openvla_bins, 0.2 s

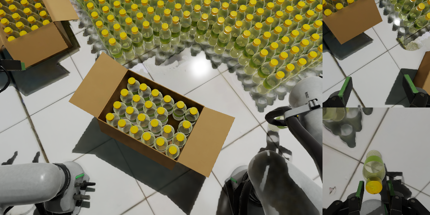R 503 39 759, 3 30 95, 88 44 -17, 45. L -470 -125 630, 6 -17 98, 100 -3 -6, 90. Camera 925, -3 -28 -96

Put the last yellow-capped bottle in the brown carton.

128 128 127 128 128 128 128 128 128 128 128 128 128 253
